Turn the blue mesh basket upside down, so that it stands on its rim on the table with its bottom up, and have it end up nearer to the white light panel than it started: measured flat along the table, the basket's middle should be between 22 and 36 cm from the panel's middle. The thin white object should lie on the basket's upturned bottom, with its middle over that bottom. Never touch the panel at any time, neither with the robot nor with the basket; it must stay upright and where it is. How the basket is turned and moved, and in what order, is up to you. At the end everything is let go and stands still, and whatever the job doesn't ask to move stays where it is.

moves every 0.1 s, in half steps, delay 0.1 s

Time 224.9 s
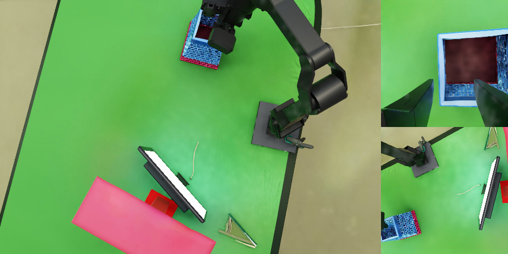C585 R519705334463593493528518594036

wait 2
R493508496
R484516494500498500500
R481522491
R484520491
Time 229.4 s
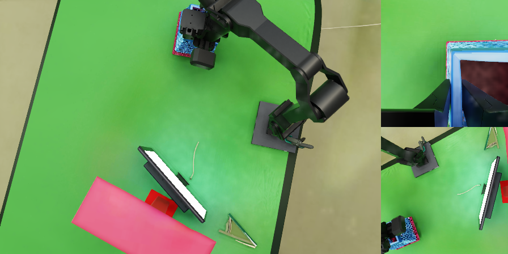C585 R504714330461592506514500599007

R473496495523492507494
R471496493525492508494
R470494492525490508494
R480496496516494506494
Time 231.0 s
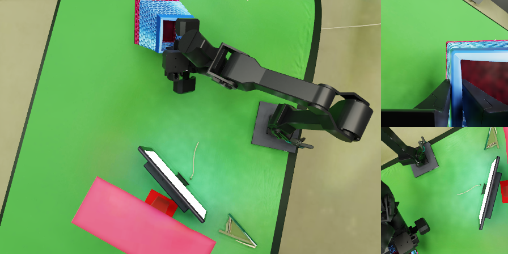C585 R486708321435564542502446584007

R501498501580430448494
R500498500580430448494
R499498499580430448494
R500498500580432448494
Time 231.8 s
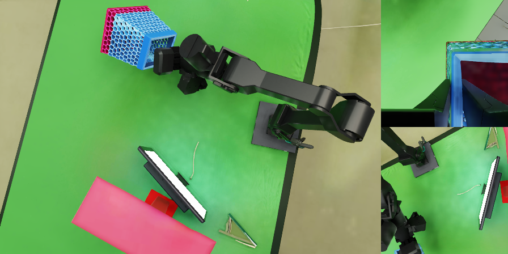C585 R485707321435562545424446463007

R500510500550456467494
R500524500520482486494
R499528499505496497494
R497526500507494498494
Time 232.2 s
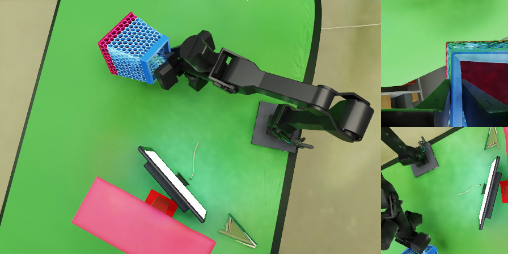C585 R485710321435561545431476432007

R499528499507492495494
R500528500505494497494
R499524501505496497494
R500524500507494495494
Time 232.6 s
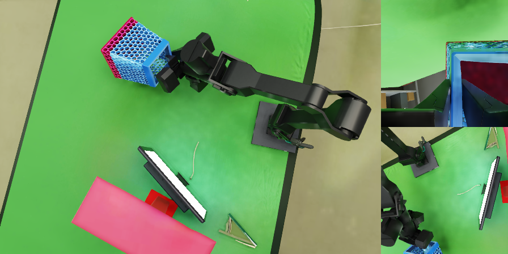C585 R486716321435561545433481428007

R499524501508494497494
R499528499508492497494
R497528500508492497494
R500530500508492494494
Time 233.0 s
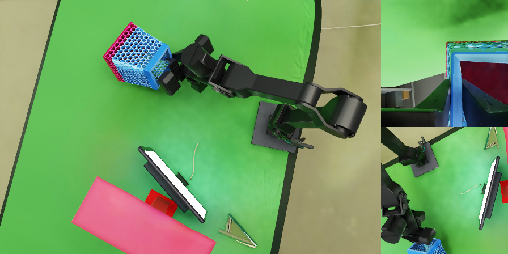C585 R486721321434561545436487424007

R500518500505496497494
R500520500507494495494
R499524499509492492494
R500530500512490492494
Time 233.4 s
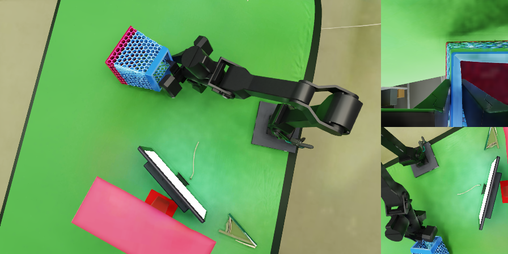C585 R486726321434561545439492421007

R499522499510492495494
R500524500505496497494
R501528499
R503532500
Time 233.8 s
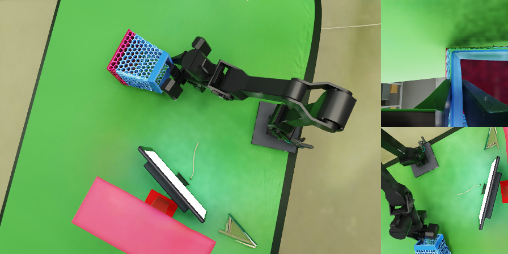C585 R485730321434559545443499418007

R503528500
R501526499
R500522500
R500520500
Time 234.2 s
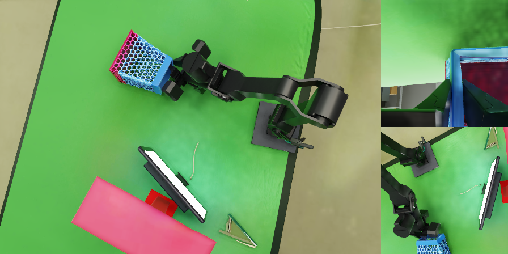C585 R485735321434560545443499418006

R503520500
R501516499
R501516499
R500512500
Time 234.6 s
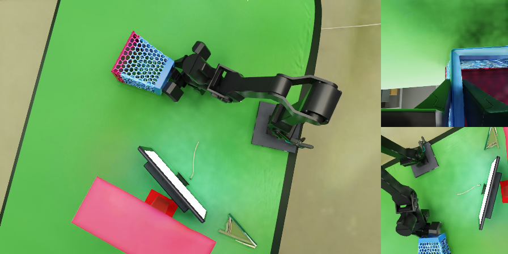C585 R485738321434560545443499418006

R503512500
R501512499
R500512497
R501512499
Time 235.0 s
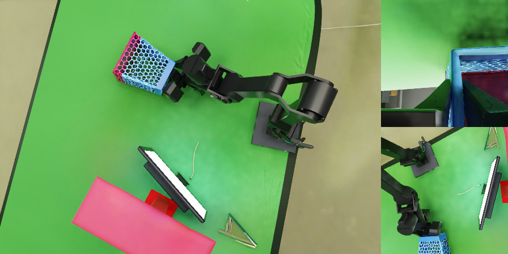C585 R486740321434560545443499418006

R501512501
R501512501
R501514499
R501514499
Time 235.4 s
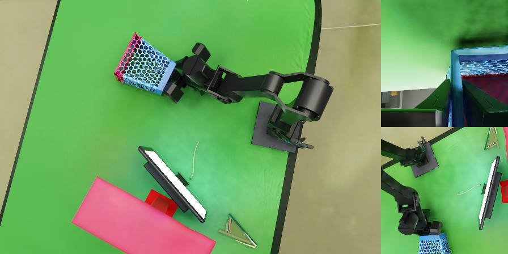C585 R485741321434559546443499418006

R503514497
R504514498
R504514498
R504512501
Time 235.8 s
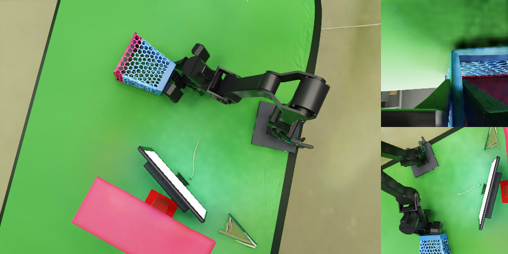C585 R485742321433558545443498418006

R504510498
R504508498
R504510498
R504508498
R506508500
R504508498
R505510497
R503506500
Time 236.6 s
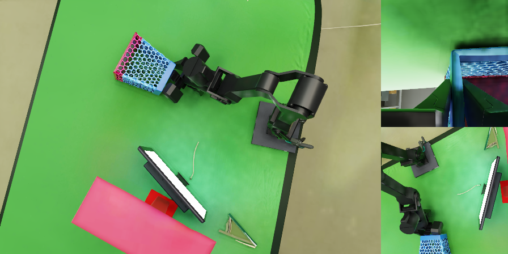C585 R485743321432558546443498418006

R503504500
R503504500499500499530
R503504500499500499530
R504506501499500499525
R496492502
R496496499
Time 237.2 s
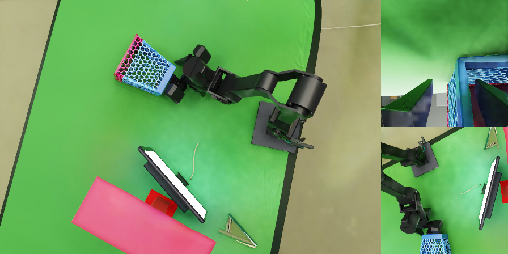C585 R486745320434561545443499418037

hold
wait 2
R518482489
R536468478
R541464469
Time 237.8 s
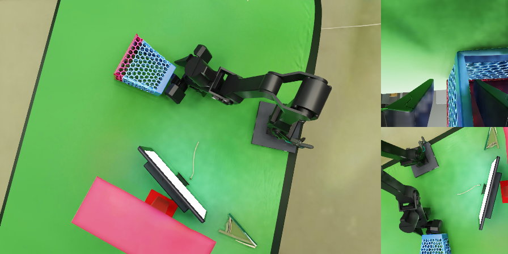C585 R488742319434560545443499418036

R538466467501498499500
R527462460490502505500
R519460455478508513500
R508458448470508516500
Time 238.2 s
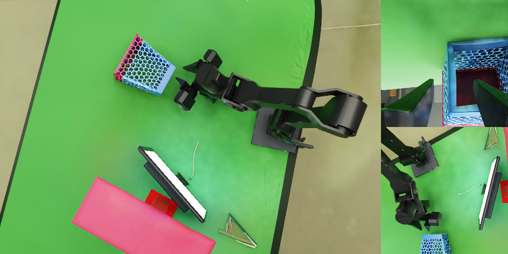C585 R494735312433560543443494418036

R501456445468506517500
R498472466446530527500
R498490490426556538500
R500500500415570542500
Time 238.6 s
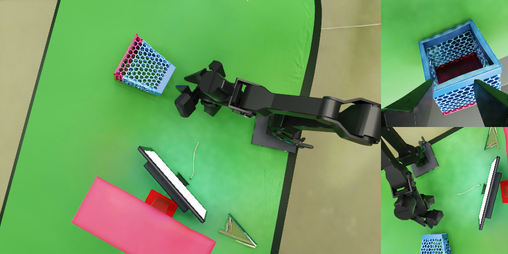C585 R494728304429561536434462435036

R500500500415570542500
R500500500415570542500
R500502500413568541500
R495500503448542526500
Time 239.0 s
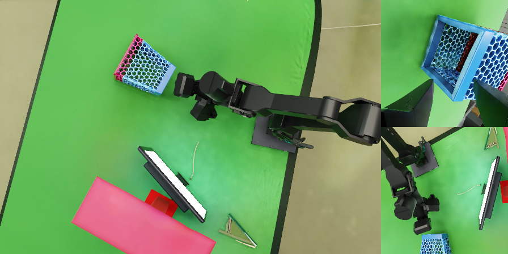C585 R494728304430562535436423506036

R489502506485514508500
R485502505
R486504506
R489502506
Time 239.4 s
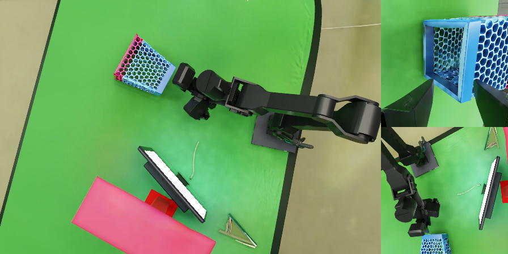C585 R492728305430562535443421524036

R490502505
R493502505
R492502503
R493502505
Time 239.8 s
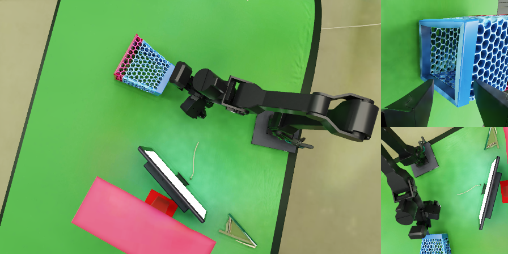C585 R491729306430562535443421524036

R492502506
R492504503
R490500502
R492502503
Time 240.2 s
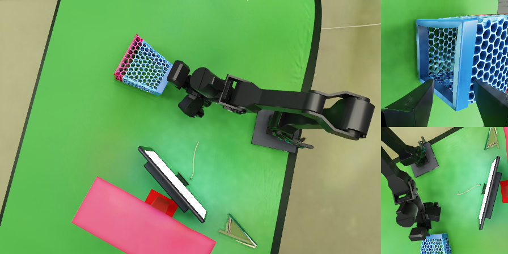C585 R489729307430562536443421525036

R492504503
R493502505
R492502503
R492500503
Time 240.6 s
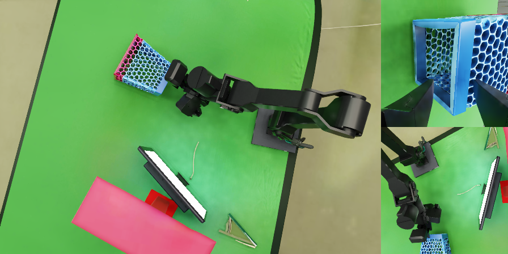C585 R487730308430562536443421525036

hold
hold
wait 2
R496500502
R495502503
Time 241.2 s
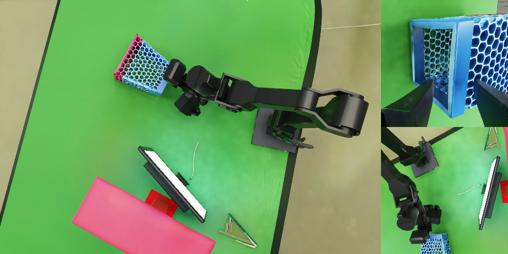C585 R487730308430562536443421525036

R493502505
R490500505
R495498503
R495500503
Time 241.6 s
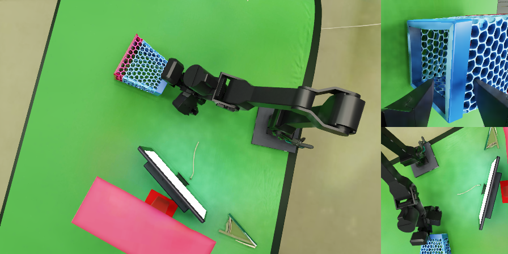C585 R485730309430562535443421525036

R495502503
R492502503499502499500
R492500503
R496500504
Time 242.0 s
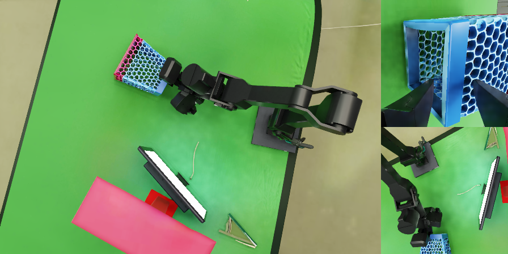C585 R484730309430562535443422525036

R495500503
R493502502
R492500506
R492500506
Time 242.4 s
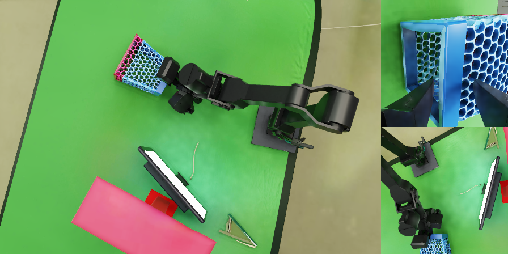C585 R482730310430562535443422525036

R493500502
R496502502
R497506503
R497506503
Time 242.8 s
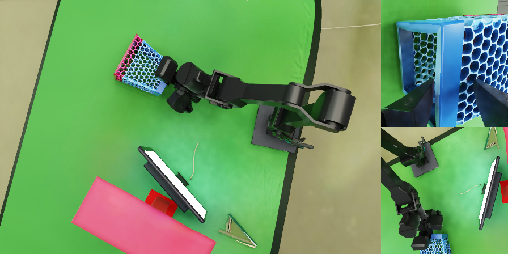C585 R481731310430562535443422525036

R499508501
R500512500
R501512499
R500500500
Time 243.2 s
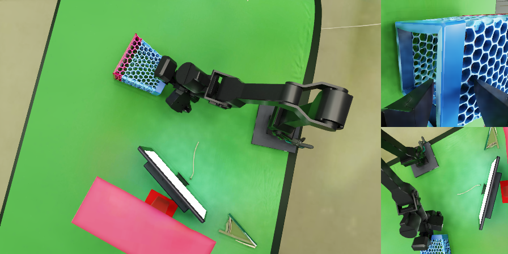C585 R480731311429561536444421525036

R500500500500500500500
R500500500
hold
hold
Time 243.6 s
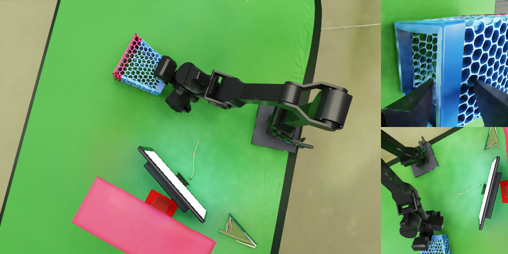C585 R480731311429561536445421525036

hold
R508504497
R515510492498502496500
R522508490
R525506487
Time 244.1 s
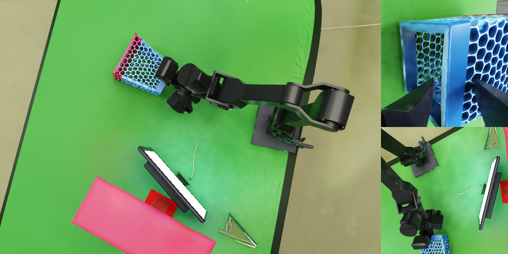C585 R482731310430561536444421525036

R523506489
R523508489
R526508489
R523508489
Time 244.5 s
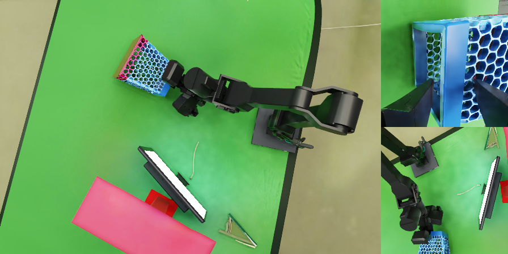C585 R486732308430561536444421525036

R523512489
R523512489
R522512490
R522518490
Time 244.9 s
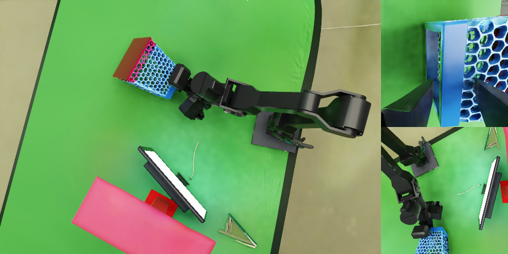C585 R490733305430561536444421525036

R523520489
R521518492
R518522492
R518528492498500496500
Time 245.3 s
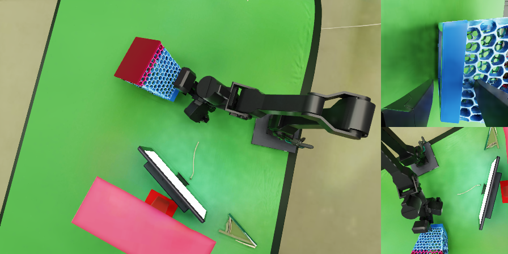C585 R494735304430561536444421525036

R514524494
R510524495495500490500
R508526497491500484500
R505522497491500484500
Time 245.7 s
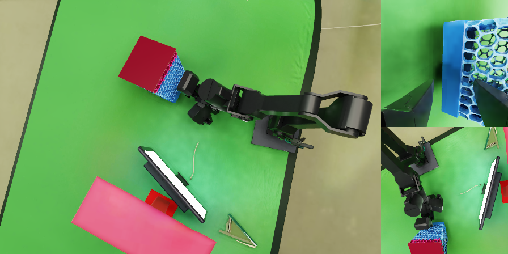C585 R497741303433566535440425527036

R511514494494500486500
R521512489495500488500
R515508492495500493500
R515502492
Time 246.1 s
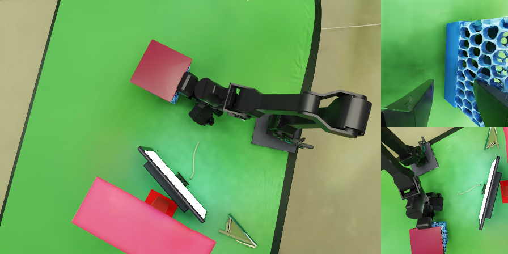C585 R500744301441574531432433531036

R516494491
R523494489
R518496492
R522478490
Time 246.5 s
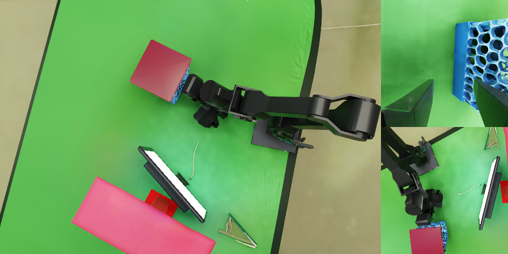C585 R503743299441575530432433531036

R530458484
R533432484
R530416484
R518444492
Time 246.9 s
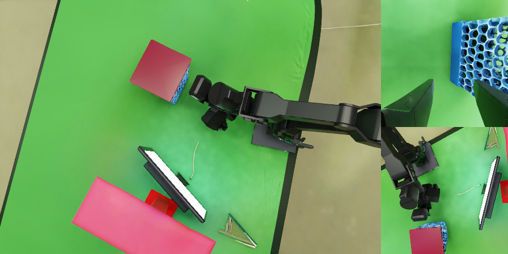C585 R509734296441575530432433531036

R504482498
hold
R497502500
R500500500
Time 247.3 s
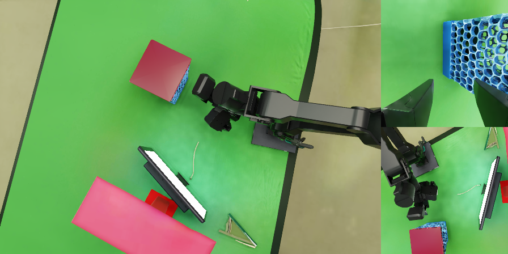C585 R510729296441574531433433531036

hold
hold
hold
hold
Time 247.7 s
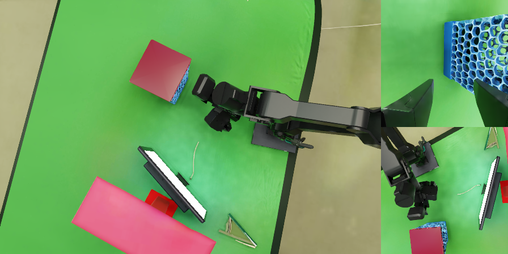C585 R510730296441574531432433531036

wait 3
R498506490496496496500
R494512479491490489500
R494514471488488487500
R494510476489490488500
R497510476488490489500
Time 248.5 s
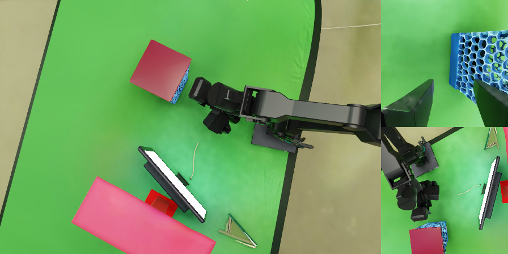C585 R509731292444579523427439531036

R498512475487488488500
R497512470487488488500
R499512477491490489500
R497510476489490488500
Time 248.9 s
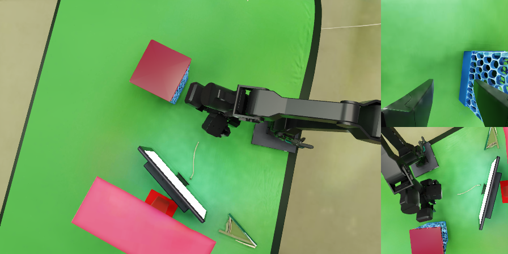C585 R508733287449585512420448530036

R498512472488490487500
R498510469488490487500
R501510474489492488500
R498508475488492489500
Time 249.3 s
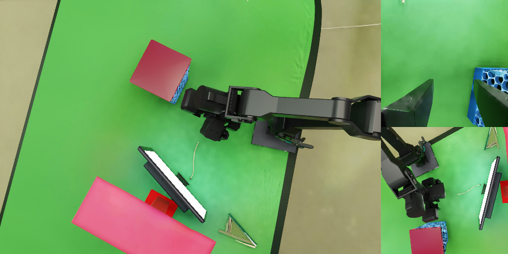C585 R508735282456590503414457528036

R498510472488490489500
R498508469488490487500
R498508472488492487500
R500510470488492487500
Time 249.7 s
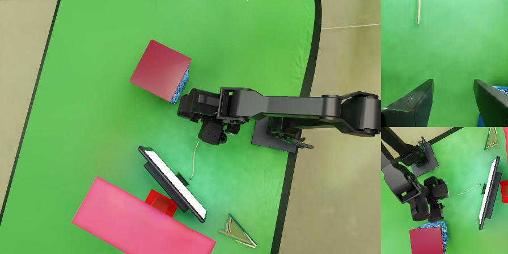C585 R507736277463593493410466526036

R497508470488492489500
R498508469489492488500
R497506468489492488500
R499506477492494491500
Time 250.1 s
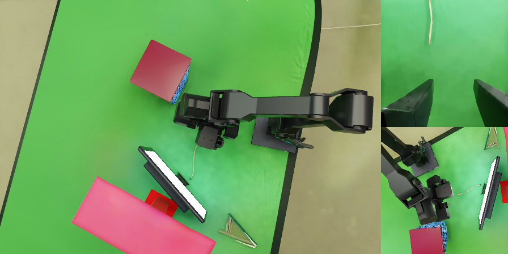C585 R507738271472595484406476524036

R500506479492496491500
R499508477492496491500
R498506475492494491500
R500506479492496491500
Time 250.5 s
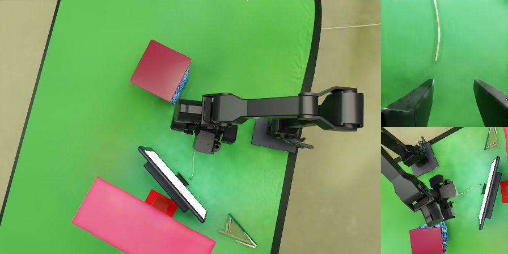C585 R506739266478595478404483522036

R502506480494496489500
R500504482494496492500
R500504484497496495500
R501504487497498495500
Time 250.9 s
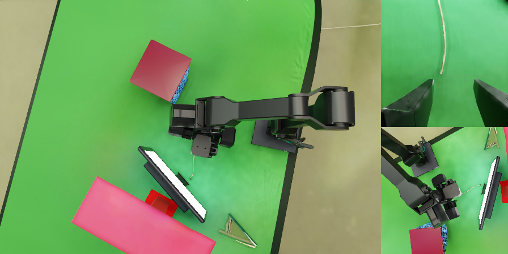C585 R506740263485595474403490520036

R501504487495498493500
R501502487495498493500
R501504487497498495500
R501504490498498496500
